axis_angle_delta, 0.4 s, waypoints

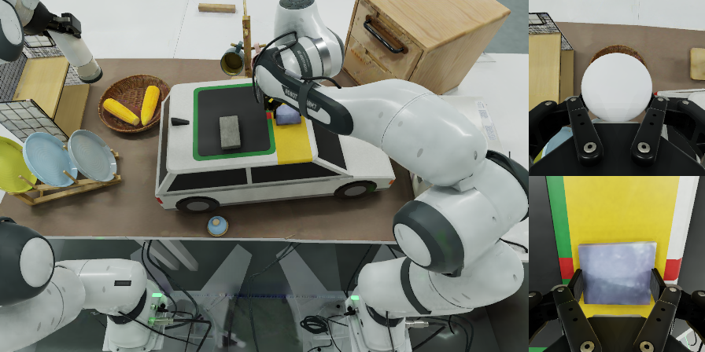R 470 -92 248, 0 1 -100, 13 -99 -1, 71. L 557 472 450, 57 3 -82, 5 -100 0, 62. Camera -130 -46 979, 48 2 -88, 1 -100 -2

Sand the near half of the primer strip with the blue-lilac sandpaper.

right position: -4.3 -0.5 0.2; rotation: -0.52 -0.02 -0.85 1.5; gripper: 2.9
left position: 0.0 0.0 0.0; rotation: 0.22 -0.46 -0.86 0.1; gripper: 2.2
